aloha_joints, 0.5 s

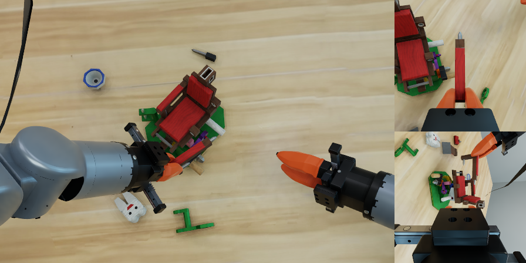R joints 40 70 -35 -3 12 -88, 240 -142 234, 50 70 -51, 43 31 85, 26. L joints -49 101 -87 45 -11 5, 255 31 214, 16 -51 -84, -86 -49 13, 11. Camera 138 1 756, 30 -2 -95, -8 -100 0
[-0.864, 1.766, -1.515, 0.780, -0.192, 0.093, 0.13, 0.694, 1.219, -0.619, -0.056, 0.215, -1.539, 0.28]

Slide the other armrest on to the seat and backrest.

[-0.884, 1.807, -1.498, 0.728, -0.097, 0.020, 0.00, 0.645, 1.203, -0.654, 0.041, 0.219, -1.540, 0.29]
